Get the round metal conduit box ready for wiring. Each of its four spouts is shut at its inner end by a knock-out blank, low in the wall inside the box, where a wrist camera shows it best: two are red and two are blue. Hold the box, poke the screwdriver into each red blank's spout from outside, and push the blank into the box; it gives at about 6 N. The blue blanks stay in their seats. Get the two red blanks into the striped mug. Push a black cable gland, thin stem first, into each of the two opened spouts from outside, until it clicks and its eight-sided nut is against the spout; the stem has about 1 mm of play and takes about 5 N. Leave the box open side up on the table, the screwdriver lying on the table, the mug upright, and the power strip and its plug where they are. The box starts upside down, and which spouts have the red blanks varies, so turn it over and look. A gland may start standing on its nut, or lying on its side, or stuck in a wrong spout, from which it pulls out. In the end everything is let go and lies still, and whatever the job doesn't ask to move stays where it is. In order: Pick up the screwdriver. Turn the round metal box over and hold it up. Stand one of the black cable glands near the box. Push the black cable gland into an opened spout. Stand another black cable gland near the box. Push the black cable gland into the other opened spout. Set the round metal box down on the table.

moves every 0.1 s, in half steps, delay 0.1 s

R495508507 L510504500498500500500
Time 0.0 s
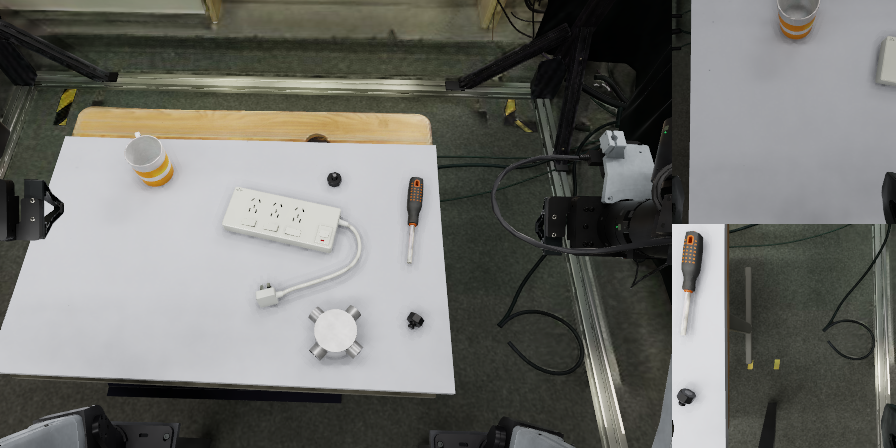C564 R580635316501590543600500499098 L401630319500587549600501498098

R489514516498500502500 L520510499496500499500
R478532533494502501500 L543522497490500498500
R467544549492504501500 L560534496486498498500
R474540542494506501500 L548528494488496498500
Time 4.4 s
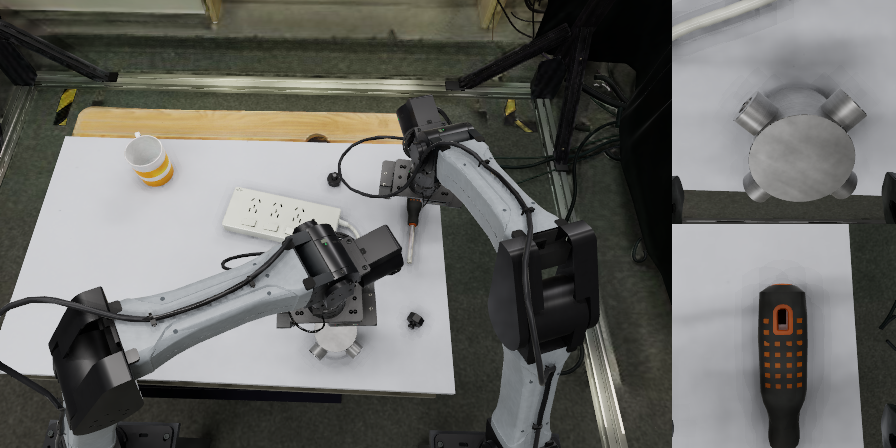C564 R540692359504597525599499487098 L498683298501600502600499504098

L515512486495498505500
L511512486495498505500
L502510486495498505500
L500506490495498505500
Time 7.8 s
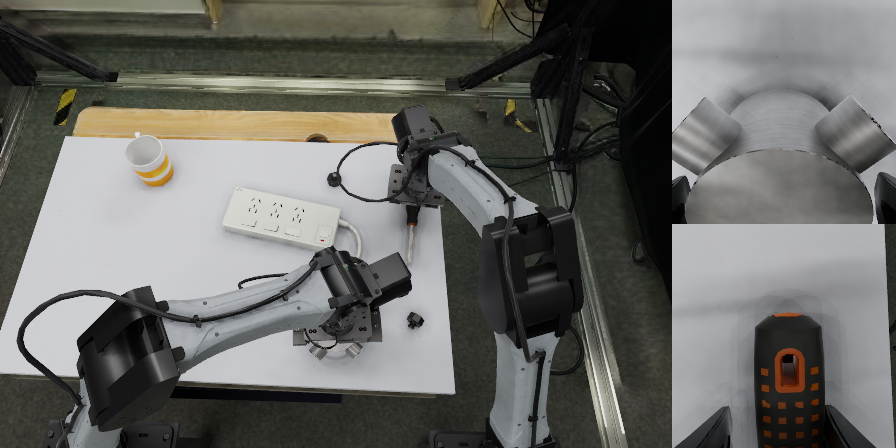C564 R539702363504597526599499486043 L502697295499600499600501505091

R509516495 L498510500
R511516496 L498510500
R509512495498500502469 L496510499500502500464
R505508497498498502469 L498508500500502500464
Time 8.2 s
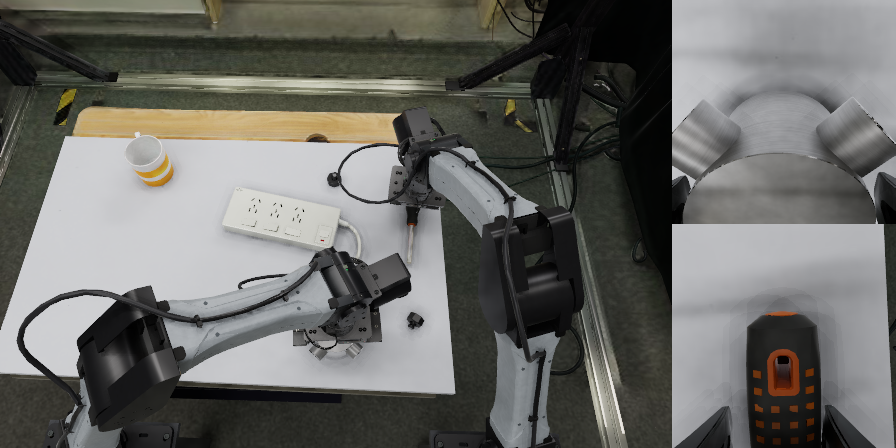C564 R540703363504597526599499486043 L502698295499600499600501505091

R500504498500498502484 L500504500500502500482
R500504498500498500484 L498504500500500500483
R500504498500500500483 L498502500500500500483
L498504500500500500483
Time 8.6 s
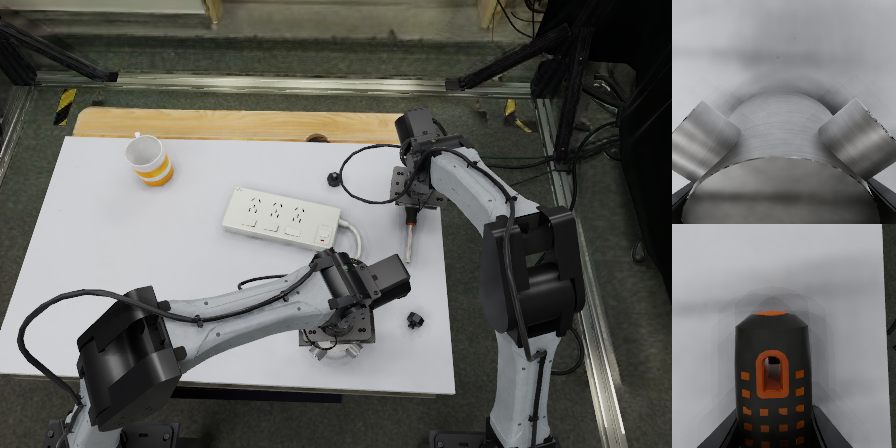C564 R540704363504597525599499487029 L502698294499600499600501505072

R500504498
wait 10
R500504498
hold
R499492496 L498492500
R499482492 L498482500500502500490
R493462484503494505490 L499464506505504495490
R486442477507490509490 L498446512508506489490
R473418469513482517490 L496428522516512478490
R461394469523476522490 L495410532524516470490
R449378477534470528490 L501396543532520457490
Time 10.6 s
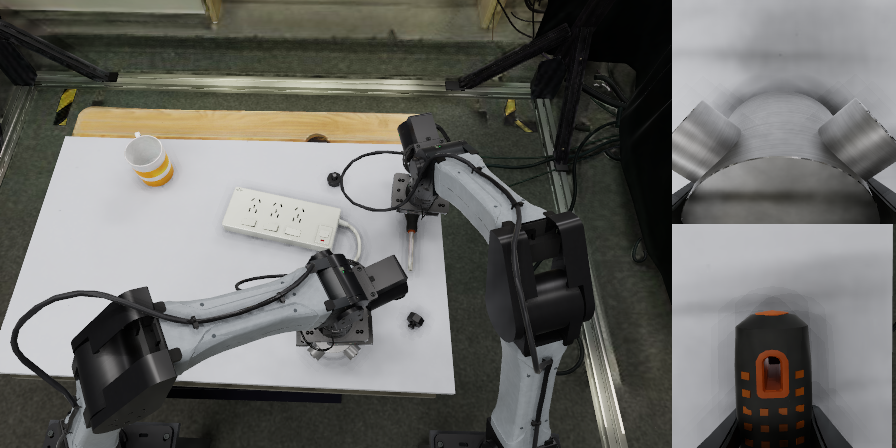C564 R540702358499597524600503491029 L500698294501600500600499502072

R441374488543466534490 L508392558539520450490
R437382489545464534490 L513398565544520447490
R433390488544460536490 L517404568546522445490
R431392486544460536490 L521404569548522445490
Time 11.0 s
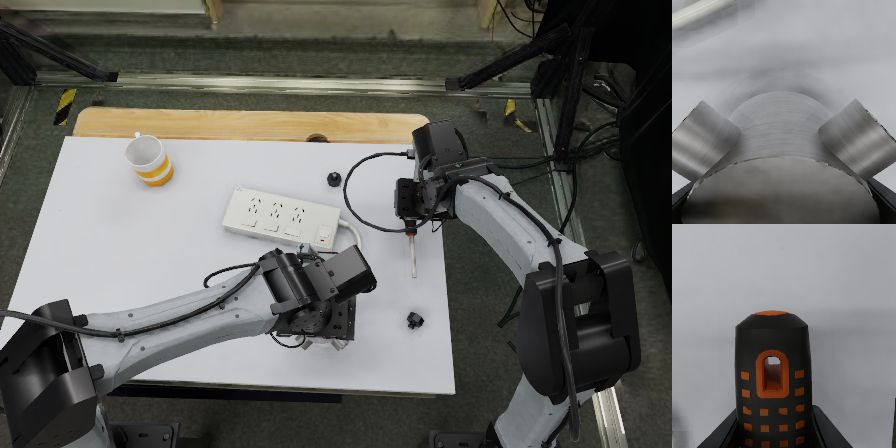C564 R535690352483592535599516506029 L497690297518598510598483492072

R429386486548458539490 L525400569551522442490
R428382483550458539490 L531392568551522440490
R428380481550458539490 L535386567552524436490
R429378477552458539490 L537382565552524436490
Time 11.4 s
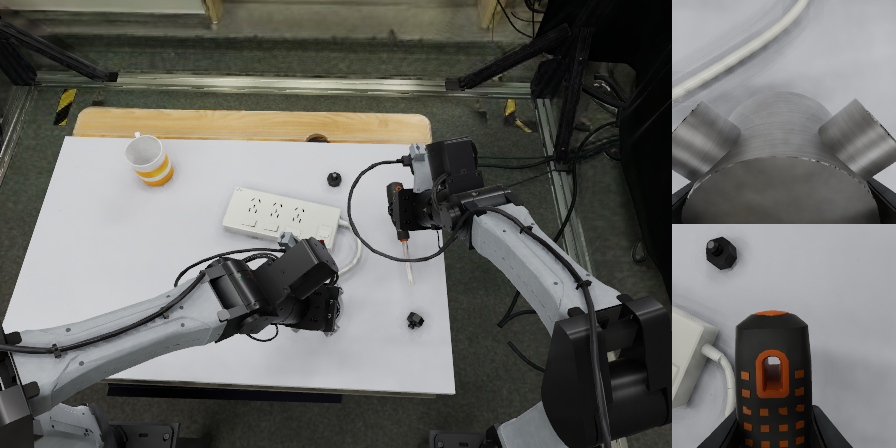C564 R529683347465584542593528523029 L494686303534592520593470481072

R431378474552458539490 L538378563554524434490
R432378470552458539490 L536374561556526435490
R432374470552458539490 L534368559558526433490
R433372466554456540490 L531360556561526431490
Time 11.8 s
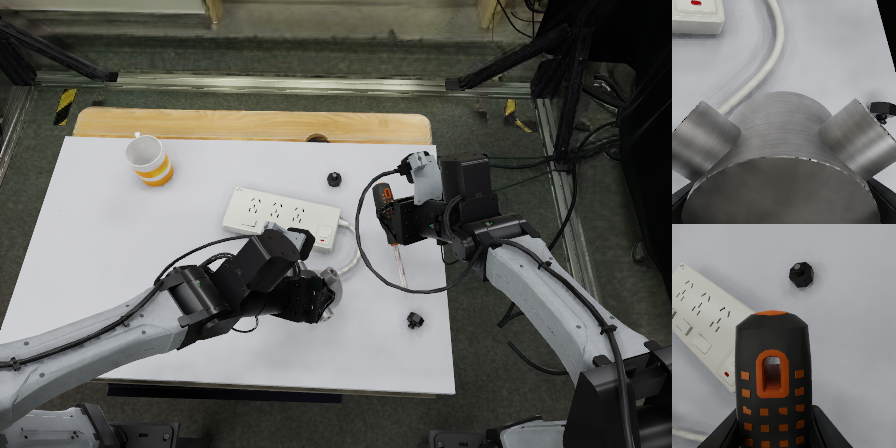C564 R522673341443567547581537545029 L493682309555578530582455466072

R434370462554456540490 L530354552563528432490
R448390473543466532490 L533360542555522443490
R451388469543466532490 L532354538557522443490
R452386461547464533490 L526348537561524440490
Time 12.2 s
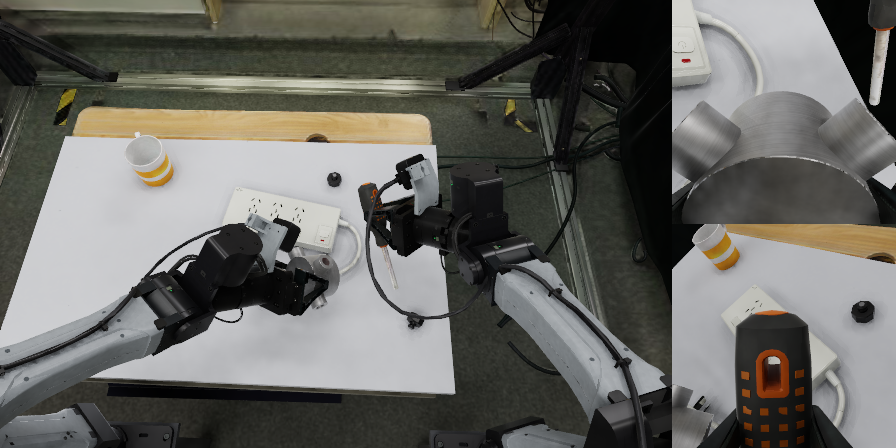C564 R516665336427550546567540563029 L492678313570563534570446453072

R453388453547462533490 L512344537564524434490
R461398465540470525490 L513352533558518445490
R471412479533480520490 L521358522550516456490
R472414475531480520490 L519348520555518453490
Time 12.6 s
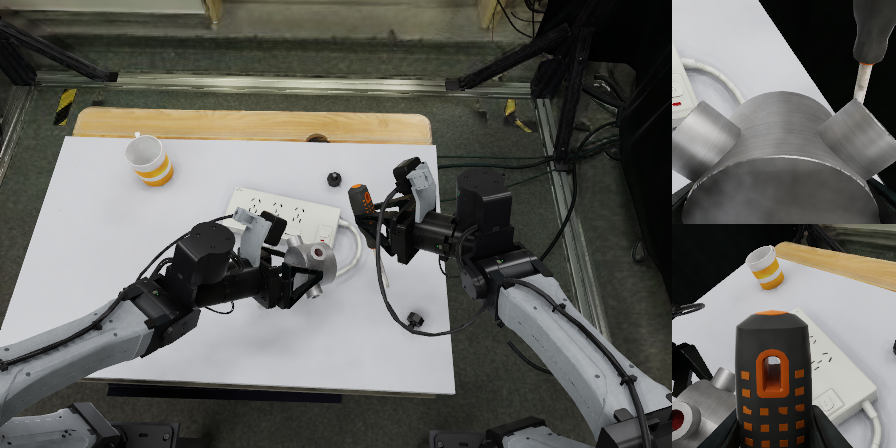C564 R512658332417537542555538575029 L491675317581547536559442443072

R474420473529480517490 L506342521562520446490
R478426476526482517490 L503354519557516451490
R480426476526484515490 L499348520562518450490
R483436481522488512490 L498340514566520447490
